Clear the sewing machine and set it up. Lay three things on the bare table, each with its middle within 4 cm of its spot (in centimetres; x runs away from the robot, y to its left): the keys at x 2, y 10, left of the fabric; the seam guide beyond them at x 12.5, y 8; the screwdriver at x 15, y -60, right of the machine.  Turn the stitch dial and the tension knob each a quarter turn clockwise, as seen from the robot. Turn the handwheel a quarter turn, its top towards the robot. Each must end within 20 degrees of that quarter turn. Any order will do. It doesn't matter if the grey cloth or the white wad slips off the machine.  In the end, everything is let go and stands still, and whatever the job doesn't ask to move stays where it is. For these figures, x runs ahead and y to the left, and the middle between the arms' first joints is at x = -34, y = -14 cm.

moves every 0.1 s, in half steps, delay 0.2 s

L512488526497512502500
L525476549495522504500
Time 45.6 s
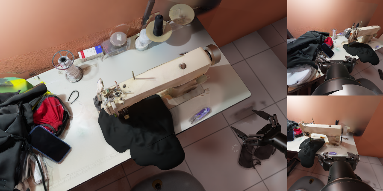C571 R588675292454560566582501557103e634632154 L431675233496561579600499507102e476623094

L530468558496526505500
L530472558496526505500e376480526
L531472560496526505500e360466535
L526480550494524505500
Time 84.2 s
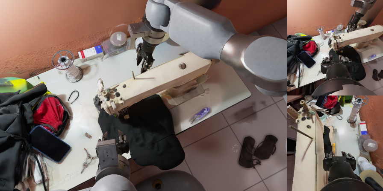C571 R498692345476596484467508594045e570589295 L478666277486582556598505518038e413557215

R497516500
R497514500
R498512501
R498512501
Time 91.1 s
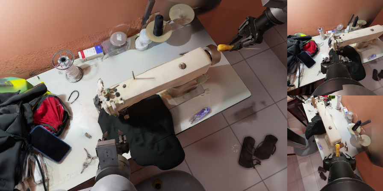C571 R581656349469595502497497600022e643561273 L478666277486582556598505518038e413557215

R563540497497512500490
R553550497494514499490
R545560496494514499490
R536552495496512498490
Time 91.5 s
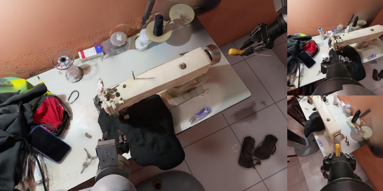C571 R593663349469595502505500600022e647565270 L478666277486582556598505518038e413557215

R525554493494512499490
R511564494496514501490
R509560493496512498490
R498558491494512499490
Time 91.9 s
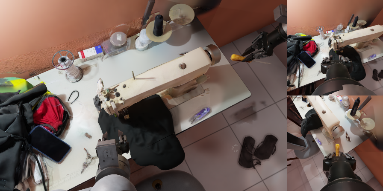C571 R598674348469595501514503599022e648569270 L478666277486582556598505518038e413557215

R489564496496512501490
R488570491494512499490
R485570491496512498490
R482572493496512498490
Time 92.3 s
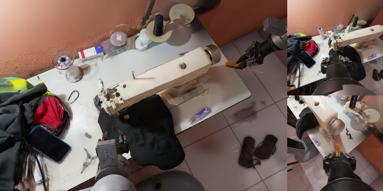C571 R597687347469595501523507597022e646573273 L478666277486582556598505518038e413557215

R481572489494512499490
R491546495497506500490
R492546496497506500490
R486558501497508500490
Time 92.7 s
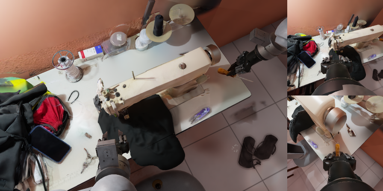C571 R594701345470595500531510595022e642579277 L478666277486582556598505518038e413557215

R491550495496506498490
R494538499
R495536506
R496526501502500499515e480504513
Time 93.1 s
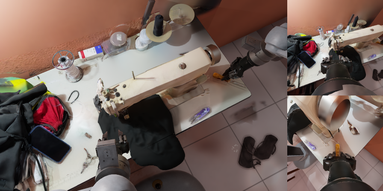C571 R591709344470595499534512593022e639583280 L478666277486582556598505518038e413557215

R501508502502500499515e491494507
R504498502502498499514
R500498500500498500505
hold
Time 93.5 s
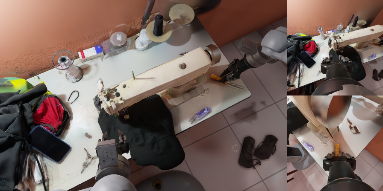C571 R591714345470595500535511593033e636584282 L478666277486582556598505518038e413557215

hold
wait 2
R506476501
R510454503
R511440504
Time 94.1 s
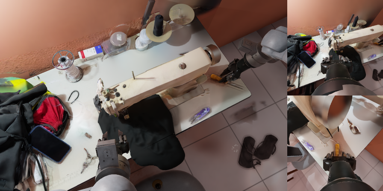C571 R591713345470595500534511593035e637584281 L478666277486582556598505518038e413557215

R511442501
R506466498
R500488497
R501502494
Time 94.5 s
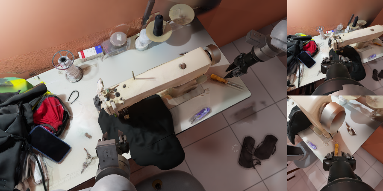C571 R593703346470596500534511593035e640579279 L478666277486582556598505518038e413557215

hold
hold
R498488504505488496540
R494474512511474491540
